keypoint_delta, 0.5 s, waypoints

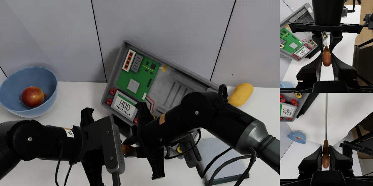R -32 538 250, -61 79 4, 21 21 -95, 20. L -61 514 238, 58 77 28, 21 19 -96, 24. Camera 774, -2 79 61, 100 2 0

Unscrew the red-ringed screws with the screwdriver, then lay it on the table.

R499501500493493529507506469 L500500500495495523505505477
